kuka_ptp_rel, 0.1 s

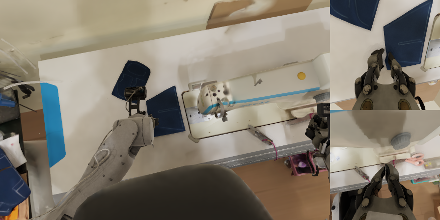R joints -124 -71 131 -119 -51 -12 43, 284 -506 125, 73 -13 -67, -17 -98 0, 0. L joints 59 -86 -42 -79 62 36 -65, 418 0 18, 32 -16 -93, -14 -98 12, 11. Camera 181 -13 1035, 25 -5 -97, -21 -98 0

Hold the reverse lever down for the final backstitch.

R: PTP_REL {A1 0.04, A2 0.03, A3 -0.05, A4 0.08, A5 -0.06, A6 0.06, A7 0.03}
L: PTP_REL {A1 0.56, A2 -0.13, A3 -0.61, A4 -0.23, A5 0.47, A6 -0.55, A7 0.21}
L: GRIP(26.8)
